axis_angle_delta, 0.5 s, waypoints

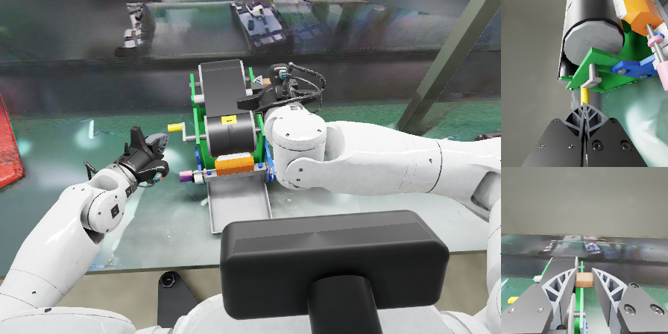R 521 -18 333, 93 9 -36, 9 -100 0, 25. L 512 228 176, 85 -42 -33, -37 -3 -93, 0. Camera 11 48 872, 50 -3 -87, -5 -100 0

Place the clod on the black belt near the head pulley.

right position: 0.9 9.0 -9.1; rotation: -0.18 0.98 -0.11 0.7; gripper: 0.0
left rotation: 0.23 0.72 -0.66 0.1
